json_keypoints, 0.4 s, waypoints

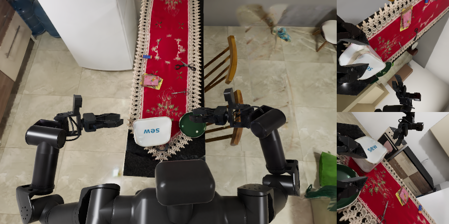R 417 -90 131, 19 87 -46, 77 -43 -48, 45. L 390 257 128, 26 -88 -40, -69 -46 56, 45. Camera 33 41 1104, 38 -1 -93, 1 -100 2
{"right": {"points": [393.9, -193.5, 186.7, 391.9, -75.9, 146.6, 441.4, -103.5, 115.4]}, "left": {"points": [358.7, 362.2, 176.5, 368.0, 242.1, 146.0, 412.4, 272.0, 110.0]}}

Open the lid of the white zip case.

{"right": {"points": [410.5, -168.9, 163.5, 386.0, -54.8, 126.5, 423.6, -66.5, 97.7]}, "left": {"points": [367.7, 377.4, 155.2, 359.0, 258.4, 127.6, 392.5, 273.5, 95.4]}}
